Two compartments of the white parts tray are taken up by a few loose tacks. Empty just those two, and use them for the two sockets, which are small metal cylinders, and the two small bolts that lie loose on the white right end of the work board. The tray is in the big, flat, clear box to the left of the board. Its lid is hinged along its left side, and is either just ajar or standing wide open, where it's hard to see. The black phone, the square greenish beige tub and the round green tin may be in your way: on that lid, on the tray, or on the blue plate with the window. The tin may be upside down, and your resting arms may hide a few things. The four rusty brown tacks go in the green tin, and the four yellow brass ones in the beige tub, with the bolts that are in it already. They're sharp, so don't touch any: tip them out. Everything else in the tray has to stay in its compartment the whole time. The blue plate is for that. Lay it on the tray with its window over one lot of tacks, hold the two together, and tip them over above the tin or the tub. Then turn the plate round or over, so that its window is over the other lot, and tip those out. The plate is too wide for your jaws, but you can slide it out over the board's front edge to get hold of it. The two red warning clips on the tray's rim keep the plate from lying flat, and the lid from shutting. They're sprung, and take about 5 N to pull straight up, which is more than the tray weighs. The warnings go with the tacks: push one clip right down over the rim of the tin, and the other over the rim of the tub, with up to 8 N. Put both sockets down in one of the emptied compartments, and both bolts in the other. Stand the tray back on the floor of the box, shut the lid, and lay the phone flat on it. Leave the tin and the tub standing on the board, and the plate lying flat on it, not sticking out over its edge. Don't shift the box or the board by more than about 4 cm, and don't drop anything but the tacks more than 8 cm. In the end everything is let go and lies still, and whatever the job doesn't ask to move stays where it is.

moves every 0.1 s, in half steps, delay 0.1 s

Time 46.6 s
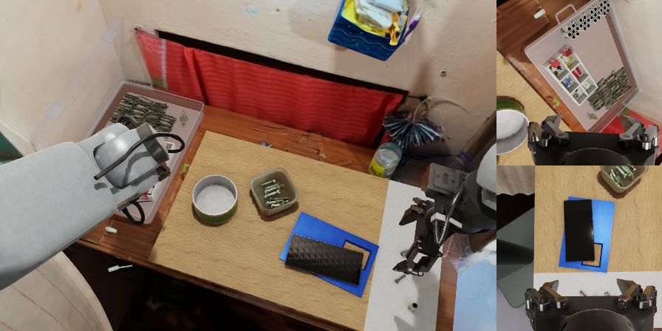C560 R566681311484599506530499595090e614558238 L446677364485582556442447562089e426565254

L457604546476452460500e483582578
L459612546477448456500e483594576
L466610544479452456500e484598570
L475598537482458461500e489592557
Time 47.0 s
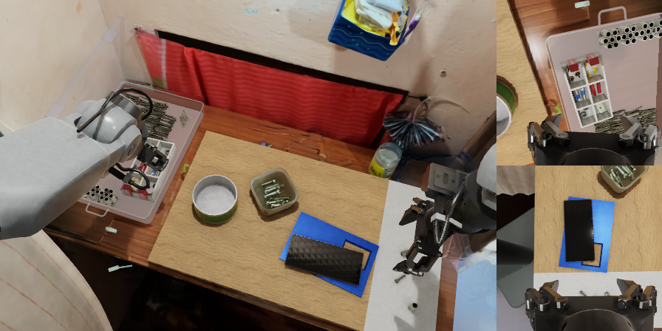C560 R566681311484599506530499595090e614558238 L440698371496593536412480543089e423581268

L479576530488466471500e493576541
L487546522493480484500e496548526
L494518509497492495500e500520510
L501502504
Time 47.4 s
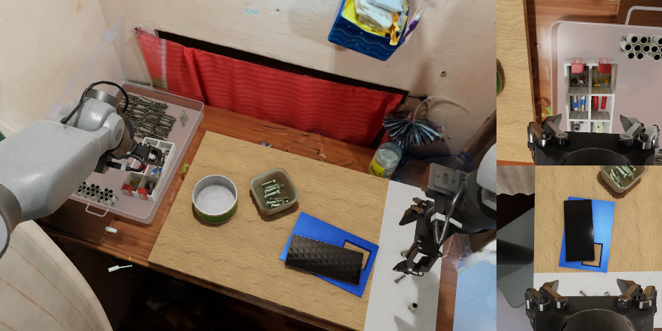C560 R566681311484599506530499595090e614558238 L437711376507595529403499525089e421594276

hold
hold
hold
L500504500500500500460
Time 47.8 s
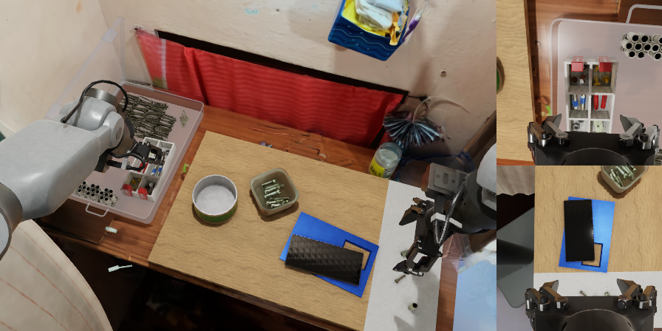C560 R566681311484599506530499595090e614558238 L437711376507595529403500524089e421594276

L500504500500500500460
L500506498500500500460
L500506498500500500467
L500518498500500500479
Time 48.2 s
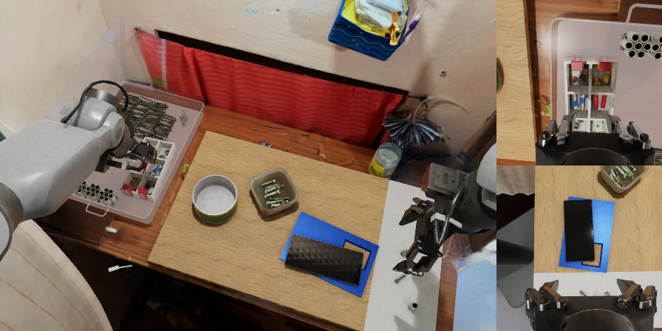C560 R566681311484599506530499595090e614558238 L437711376507595529403499524042e421595276

L503526497498502500489
L501528496e510510510
L500516500e511502507
L497512497
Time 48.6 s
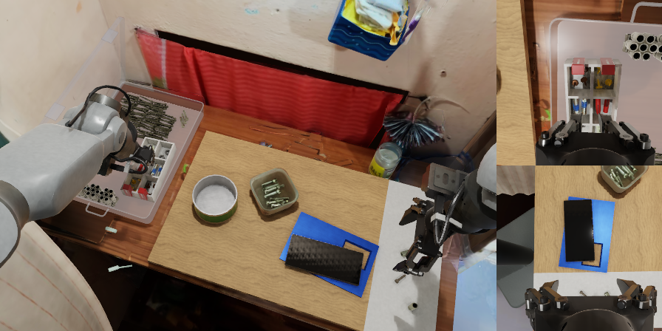C560 R566681311484599506530499595090e614558238 L437715376507596529403500525026e422596278

L498514498
L498516498
L498516498
L498514500
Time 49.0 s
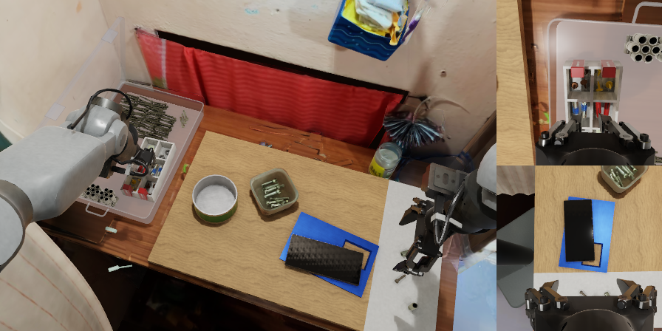C560 R566681311484599506530499595090e614558238 L437717376508596529403500525026e423597278

L498514498
L498512498
L498508498
L498506498
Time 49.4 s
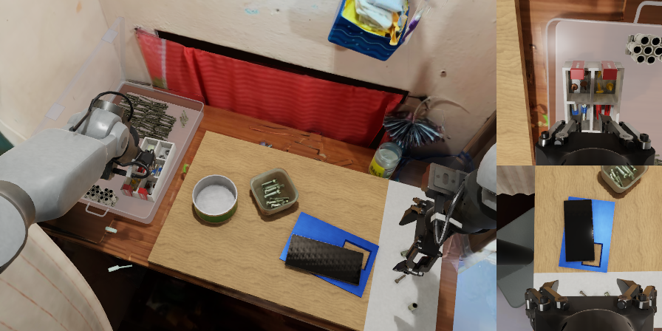C560 R566681311484599506530499595090e614558238 L438719376507596529403500525026e423598279

L498504500
L498504500
hold
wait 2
L498500498500500500474
